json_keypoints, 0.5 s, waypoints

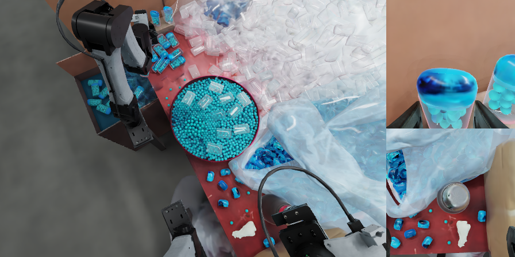R 275 -274 307, 48 -1 -88, 0 -100 1, 98. L 211 581 63, 31 93 -22, 95 -32 0, 45. Camera 118 -70 723, 11 22 -97, 89 -45 0
{"right": {"points": [217.3, -272.8, 412.5, 274.9, -215.1, 306.4, 274.7, -333.3, 307.9]}, "left": {"points": [174.1, 469.8, 90.1, 241.9, 570.5, 63.2, 179.9, 591.1, 63.4]}}

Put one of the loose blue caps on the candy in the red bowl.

{"right": {"points": [156.2, -274.6, 334.9, 224.6, -274.7, 231.1, 201.2, -335.5, 236.2]}, "left": {"points": [159.2, 425.6, 124.1, 224.8, 527.9, 97.9, 162.8, 547.1, 98.1]}}
